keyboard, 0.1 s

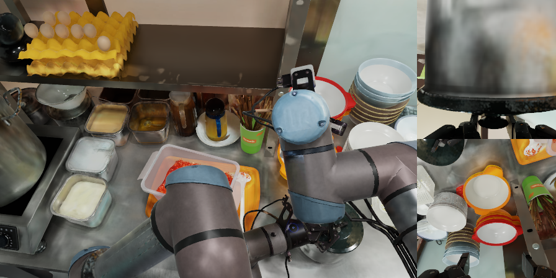R 220 531 459, 36 71 61, -86 0 51, 70. L 316 784 316, 95 5 31, -31 0 95, 38. Camera 957, -4 80 60, 100 5 0

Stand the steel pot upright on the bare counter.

R> x1 L> z32
